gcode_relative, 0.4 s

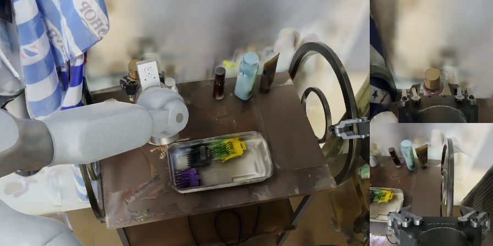R 429 -226 227, 57 8 -82, 13 -99 -1, 102. L 675 227 161, 82 15 -55, 17 -98 -1, 63. Camera -10 184 957, 55 -6 -84, -11 -99 0

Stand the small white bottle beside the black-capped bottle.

T2 G91 G1 X-3.1 Y-0.7 Z25.0 A0.0 B0.0 C0.0 S63.8
